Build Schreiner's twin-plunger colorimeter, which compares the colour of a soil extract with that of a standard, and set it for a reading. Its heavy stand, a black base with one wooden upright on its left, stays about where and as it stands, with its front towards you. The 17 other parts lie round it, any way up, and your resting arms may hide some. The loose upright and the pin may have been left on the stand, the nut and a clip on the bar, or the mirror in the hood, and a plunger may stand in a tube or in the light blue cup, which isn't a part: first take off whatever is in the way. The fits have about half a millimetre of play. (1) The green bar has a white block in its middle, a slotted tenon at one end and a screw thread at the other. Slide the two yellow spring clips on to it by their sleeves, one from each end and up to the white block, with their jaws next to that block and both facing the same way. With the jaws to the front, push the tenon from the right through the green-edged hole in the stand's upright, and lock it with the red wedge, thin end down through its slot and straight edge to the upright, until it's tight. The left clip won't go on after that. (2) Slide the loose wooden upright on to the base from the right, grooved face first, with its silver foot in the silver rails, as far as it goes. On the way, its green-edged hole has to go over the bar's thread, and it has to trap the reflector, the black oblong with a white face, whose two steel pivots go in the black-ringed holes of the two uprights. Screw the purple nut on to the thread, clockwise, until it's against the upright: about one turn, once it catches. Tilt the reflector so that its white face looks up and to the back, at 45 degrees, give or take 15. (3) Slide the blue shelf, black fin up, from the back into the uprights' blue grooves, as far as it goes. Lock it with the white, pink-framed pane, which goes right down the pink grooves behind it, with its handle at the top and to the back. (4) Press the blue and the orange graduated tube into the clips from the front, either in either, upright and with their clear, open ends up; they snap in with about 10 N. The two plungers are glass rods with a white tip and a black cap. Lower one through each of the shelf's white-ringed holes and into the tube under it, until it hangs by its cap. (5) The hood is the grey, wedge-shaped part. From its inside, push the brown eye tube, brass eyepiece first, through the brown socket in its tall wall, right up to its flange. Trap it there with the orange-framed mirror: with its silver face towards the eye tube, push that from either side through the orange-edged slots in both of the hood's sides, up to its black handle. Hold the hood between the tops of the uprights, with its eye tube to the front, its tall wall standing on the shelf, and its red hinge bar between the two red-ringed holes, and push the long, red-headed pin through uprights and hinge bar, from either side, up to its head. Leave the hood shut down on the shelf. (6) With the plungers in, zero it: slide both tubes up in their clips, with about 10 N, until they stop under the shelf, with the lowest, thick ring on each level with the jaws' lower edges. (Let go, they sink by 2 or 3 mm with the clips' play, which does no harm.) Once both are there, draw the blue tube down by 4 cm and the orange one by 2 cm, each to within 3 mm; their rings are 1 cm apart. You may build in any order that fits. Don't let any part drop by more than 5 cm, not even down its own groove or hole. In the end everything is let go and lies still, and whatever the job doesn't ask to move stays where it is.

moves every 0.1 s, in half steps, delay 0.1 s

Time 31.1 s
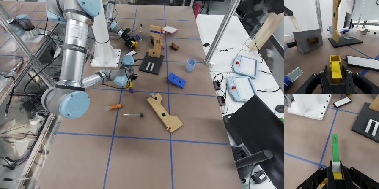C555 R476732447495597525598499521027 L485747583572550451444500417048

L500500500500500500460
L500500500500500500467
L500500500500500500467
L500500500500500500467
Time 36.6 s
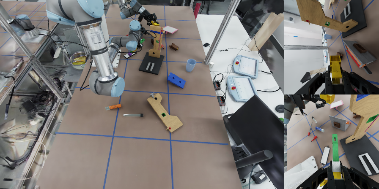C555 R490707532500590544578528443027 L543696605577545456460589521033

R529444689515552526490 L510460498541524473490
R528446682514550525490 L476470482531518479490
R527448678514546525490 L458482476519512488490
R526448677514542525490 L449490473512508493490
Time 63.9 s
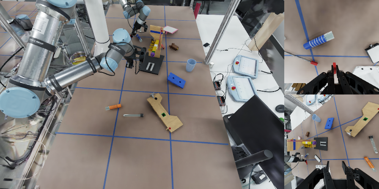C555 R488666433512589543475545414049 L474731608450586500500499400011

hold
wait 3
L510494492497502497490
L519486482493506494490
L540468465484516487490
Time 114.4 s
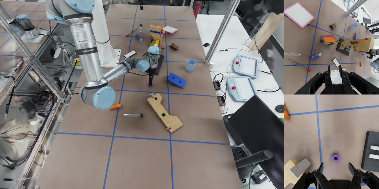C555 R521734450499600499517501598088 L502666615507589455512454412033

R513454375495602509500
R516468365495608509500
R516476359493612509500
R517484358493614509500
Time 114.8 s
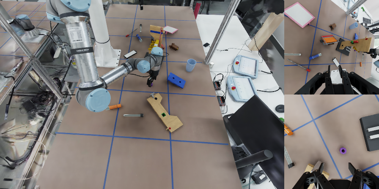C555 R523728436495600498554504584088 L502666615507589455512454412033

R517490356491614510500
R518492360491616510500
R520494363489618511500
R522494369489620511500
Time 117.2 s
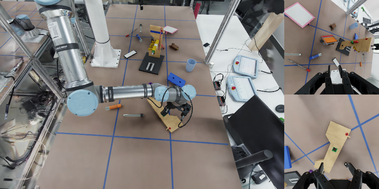C555 R541720376475594524439505421088 L502666615507589455512454412033

R494564524495562515500
R488568524497538510500
R485566521498522507500
R486548514500512504500
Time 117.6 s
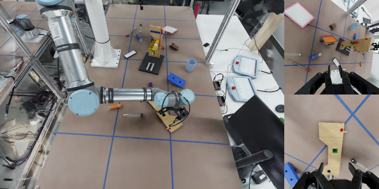C555 R542726378477593529418498442088 L502666615507589455512454412033

R490530508
R493518505
R496508501
R497504499
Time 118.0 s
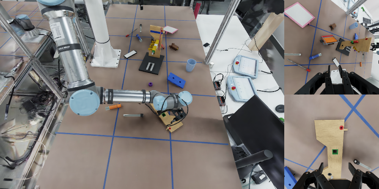C555 R540730380477592530416497445088 L502666615507589455512454412033

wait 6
R500510504
R497520508
R491540514
R486558520
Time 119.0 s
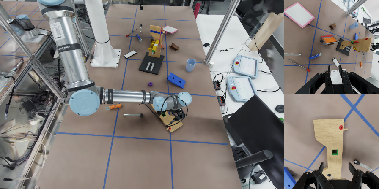C555 R540732380477592530416496446088 L502666615507589455512454412033

R485568521499498498500
R483572522
R485566521
R486558518
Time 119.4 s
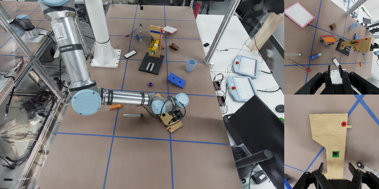C555 R538739382477593530416497445088 L502666615507589455512454412033

R489548515
R491540514
R496528512
R499518509
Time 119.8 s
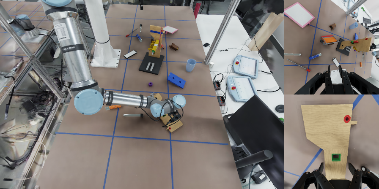C555 R536745384477593530417497445088 L502666615507589455512454412033

R500510506
R501504504
hold
hold
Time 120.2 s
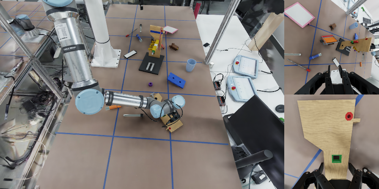C555 R536747385477593530417497445088 L502666615507589455512454412033

hold
hold
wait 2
R500500500500500500460
R500500500500500500460
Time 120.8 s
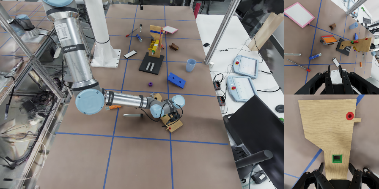C555 R536747385477593530417497445088 L502666615507589455512454412033

R500500500500500500460
hold
R500500500500500500460
R500500500500500500460
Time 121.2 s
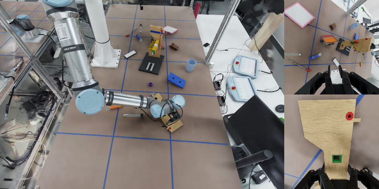C555 R536747385477593530417497445072 L502666615507589455512454412033

R500500500500500500460
R500500500500500500460
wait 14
R500490500
R500482500
R500460500
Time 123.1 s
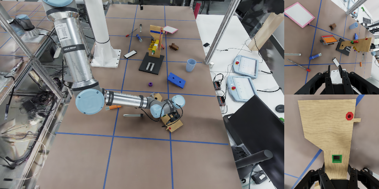C555 R536747385477593530417497445072 L502666615507589455512454412033

R499442498
R499428498
R499420498
R499428498
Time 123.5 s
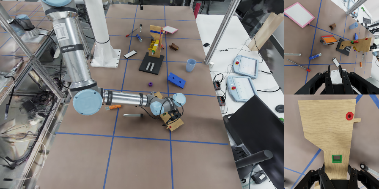C555 R536741385477593529417497445072 L502666615507589455512454412033

R499436498
R499456498
R499472498
R499484498
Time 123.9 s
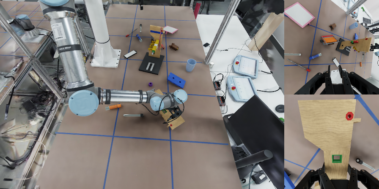C555 R536734385477593529417497445072 L502666615507589455512454412033

R500490500
R500494500
hold
hold
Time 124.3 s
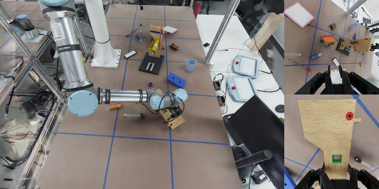C555 R536732385477593530417497445072 L502666615507589455512454412033

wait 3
R497498514500496496490
R495494526501492491490
R490480556503482480490
R485468581505474468490
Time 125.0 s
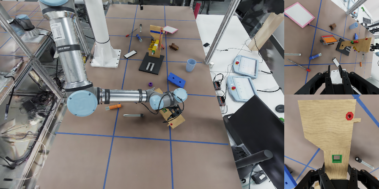C555 R536732386478593530417499444072 L502666615507589455512454412033

R479452607507460452490
R475440623508452439490
R474432632511442429490
R473428635512438422490
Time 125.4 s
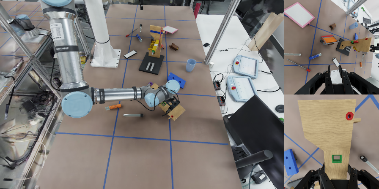C555 R534727397490595529427514432072 L502666615507589455512454412033

R473426635513434418490
R473428633513430413490
R472430631514428411490
R472432631514428411490
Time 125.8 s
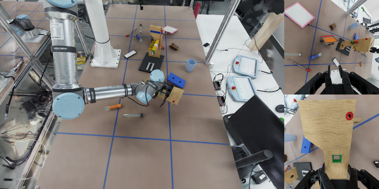C555 R531719413514593535457537418072 L502666615507589455512454412033

R469438630514426409490
R469442628516426408490
R466450627516426408490
R464454628516426408490
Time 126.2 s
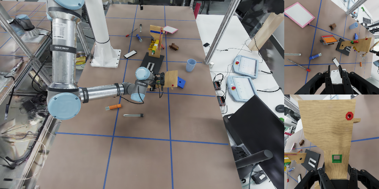C555 R528712428534581547501550413072 L502666615507589455512454412033

R462462629516426408490
R460468627516426408490
R460476629514426409490
R460482634514426409490
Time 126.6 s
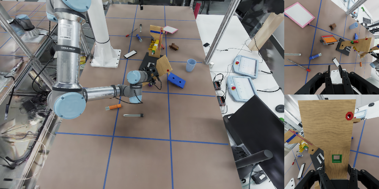C555 R523707444544562565546546424072 L502666615507589455512454412033

R461490637514428411490
R463498641514430411490
R473506639514436420490
R481512638512442427490
